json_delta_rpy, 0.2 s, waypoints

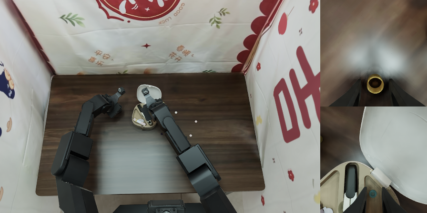R 579 57 60, 50 30 -81, 51 -86 -1, 19. L 599 211 14, 28 -30 -91, -73 -68 0, 35. Camera 56 24 1254, 40 -2 -91, -2 -100 1

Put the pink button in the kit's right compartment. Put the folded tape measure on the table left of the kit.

{"right": {"position": {"x": -1.0, "y": -0.7, "z": 9.0}, "rotation": {"roll": -0.4, "pitch": 0.1, "yaw": 0.0}, "grip": 0.20}, "left": {"position": {"x": -0.6, "y": -0.2, "z": 13.2}, "grip": 0.36}}
